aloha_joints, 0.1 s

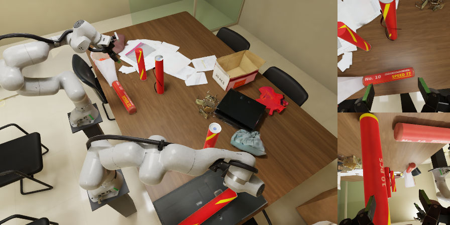R joints -31 54 -7 -62 47 74 46, 611 -494 278, -6 84 -54, -100 -7 0, 88. L joints 6 -62 6 -161 1 126 10, 348 363 496, 47 1 -88, 1 -100 0, 88. Camera 164 -780 1363, 27 52 -81, 89 -46 0
[0.107, -1.086, 0.100, -2.803, 0.021, 2.206, 0.181, 1.00, -0.546, 0.937, -0.114, -1.088, 0.812, 1.299, 0.798, 1.00]

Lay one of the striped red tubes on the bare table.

[0.107, -1.086, 0.100, -2.803, 0.021, 2.206, 0.181, 1.00, -0.608, 1.084, -0.045, -0.998, 0.980, 1.336, 0.886, 1.00]
